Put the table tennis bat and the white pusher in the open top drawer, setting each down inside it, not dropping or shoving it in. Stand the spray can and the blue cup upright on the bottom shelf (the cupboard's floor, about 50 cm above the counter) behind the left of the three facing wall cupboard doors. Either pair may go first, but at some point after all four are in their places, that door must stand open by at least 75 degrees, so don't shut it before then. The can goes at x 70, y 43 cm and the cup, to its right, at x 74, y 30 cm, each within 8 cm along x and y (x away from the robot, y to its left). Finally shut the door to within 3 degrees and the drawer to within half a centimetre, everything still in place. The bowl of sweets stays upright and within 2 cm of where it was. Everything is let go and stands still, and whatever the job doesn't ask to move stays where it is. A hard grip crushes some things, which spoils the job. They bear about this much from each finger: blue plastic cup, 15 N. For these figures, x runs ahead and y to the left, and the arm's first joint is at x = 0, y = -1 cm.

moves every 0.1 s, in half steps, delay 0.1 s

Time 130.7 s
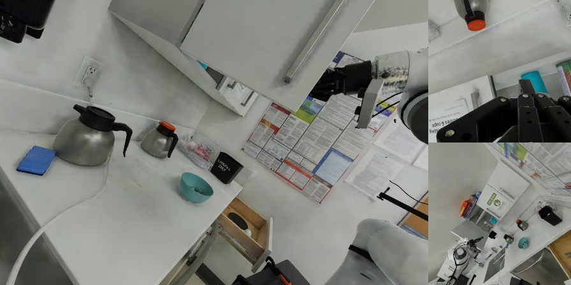C508 R538453386435551557427477436001e688454314

R514494475496502499500
R528488449489504498500
R543484424485506496500
R544482430487506496500
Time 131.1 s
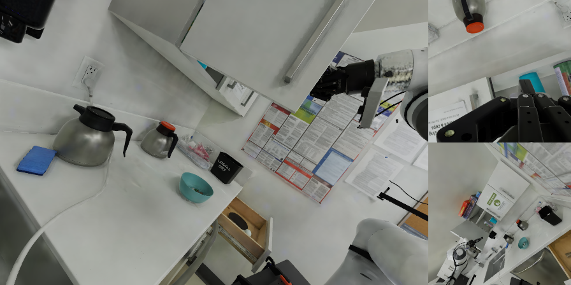C508 R539453381435553555426475437001e689455314

R547482424489508494500
R546486422489512492500
R547488412489514492500
R537488429491512493500
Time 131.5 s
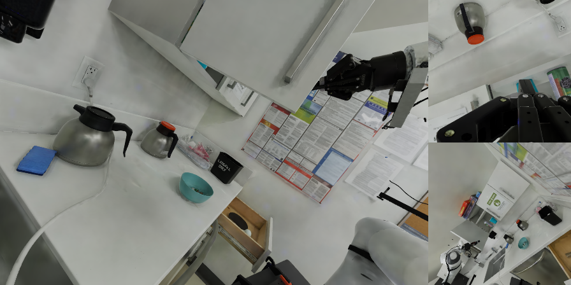C508 R544451371437557554425474439001e693459314

R529488427493516491500
R520490422492518487500
R512490409492522485500
R507488426492520487500
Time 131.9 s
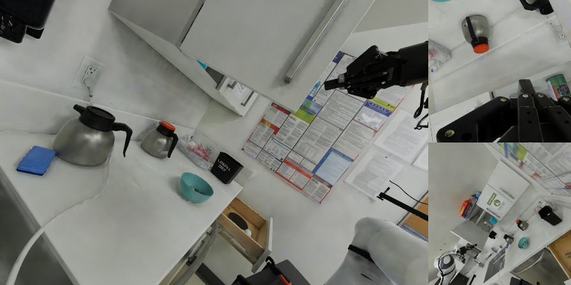C508 R547450359442561555421475444001e693460312

R491490431494526487500
R480494434494530487500
R470496426494534485500
R473494446496528486500
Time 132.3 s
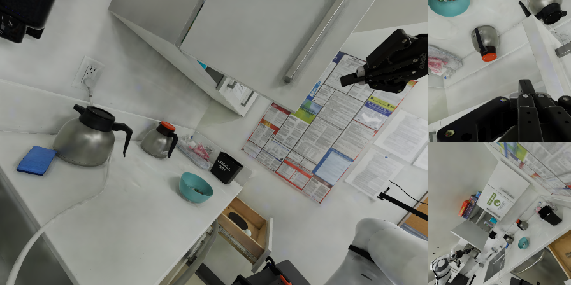C508 R547450347450565558415478451001e688458309

R458492452498532486500
R447492458498534488500
R434494452500538486500
R443494462498532490500
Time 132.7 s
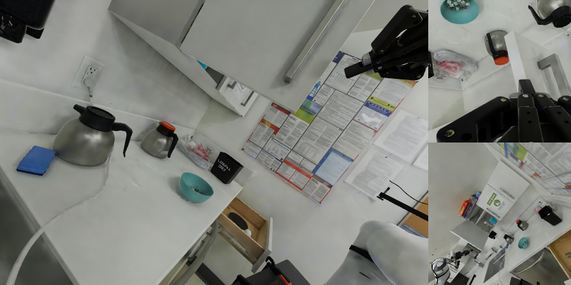C508 R539450337463567564408484464001e675451302

R433494474500534490500e370458472
R428494483500536490500e359460480
R425494486502536489500
R414496495503538491500
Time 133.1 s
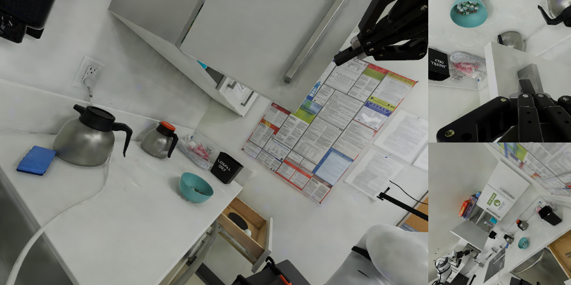C508 R530452332474568568404489474001e660447298

R410494508505540491500
R433486515505534493500
R436482530507534495500
R439480540507534495500
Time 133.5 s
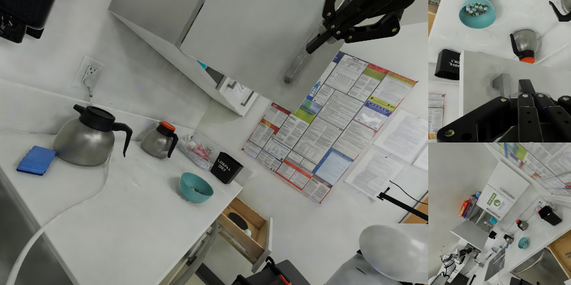C508 R517455332488568572401494489001e638444296

R443480549513536494500
R450480556515536496500
R460478555517532495500
R480474538514526498500
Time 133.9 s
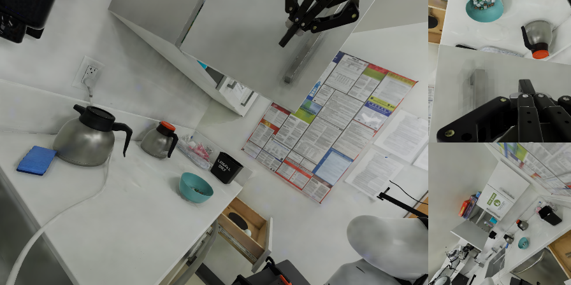C508 R506456340501566575400498503001e620446297

R495474531512520498500
R506476527512516498500
R510480527510512498500
R512484526510512498500
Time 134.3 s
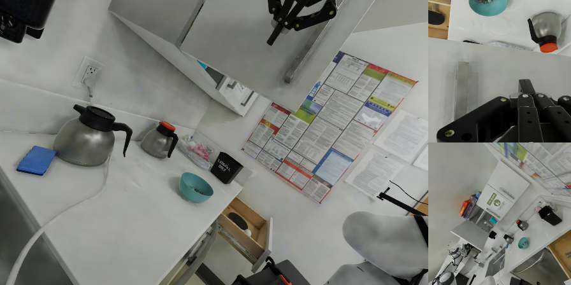C508 R504456343505565576400499508001e613447298

R511486529510510496500
R511486531510510496500
R509488531510510496500
R509488531510510496500
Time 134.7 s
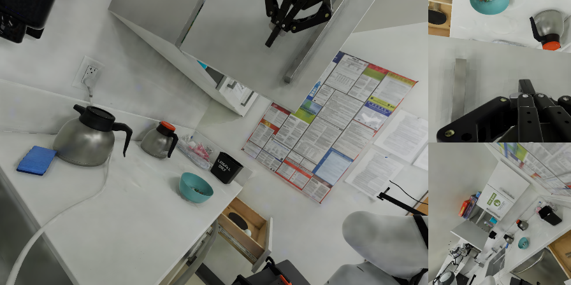C508 R504456346507565576401499510001e612447298

R508488527510508496500
R510486523510506496500
R509486517510506496500
R510486515510506496500
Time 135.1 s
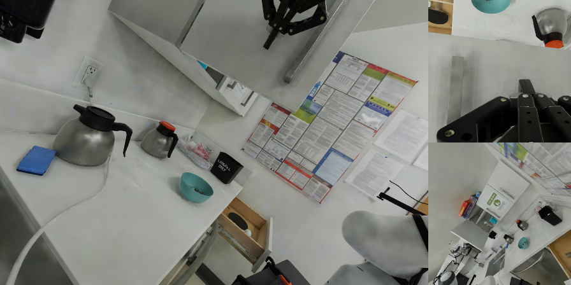C508 R504456348508564576401499511001e611447299

R508486515510506496500
R510486515510506496500
R508488511508506497500
R507492507504504497500
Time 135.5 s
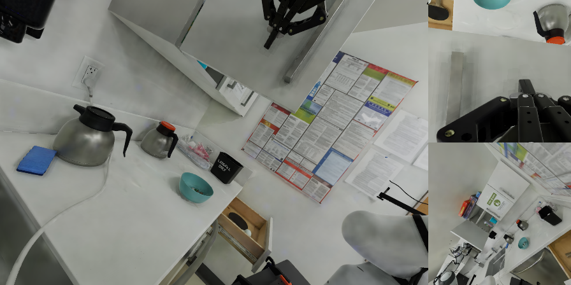C508 R504455349509563577401500512001e611447299

R504494501
R504494497
R501496496
R500496498
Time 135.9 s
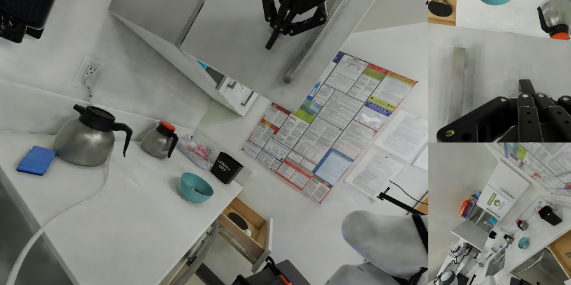C508 R505455350511561578401500514001e610448299

R500498498
hold
hold
hold
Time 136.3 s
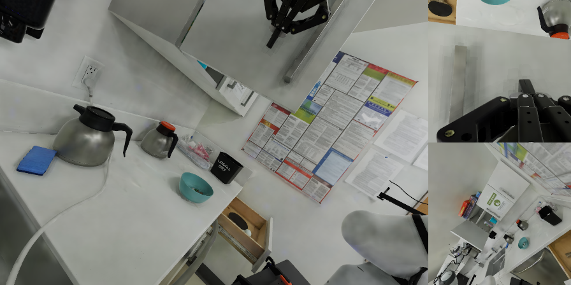C508 R505454350511561578401500514001e610448299

hold
R504502514500496500500
R508504525500490498500
R512504539500488498500
R515508544498484500500
R516514550496480501500
R517520556494478501500
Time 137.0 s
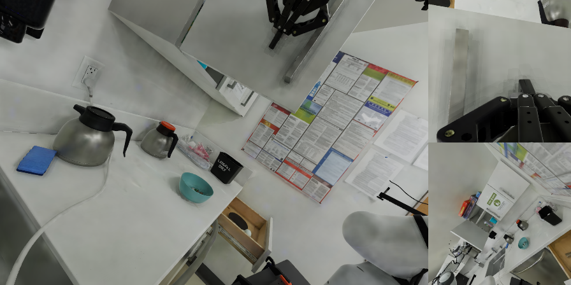C508 R507451355509560580401501510001e615446299

R517526570494470501500
R518530586494462499500
R517532596496456499500
R518536600498454498500
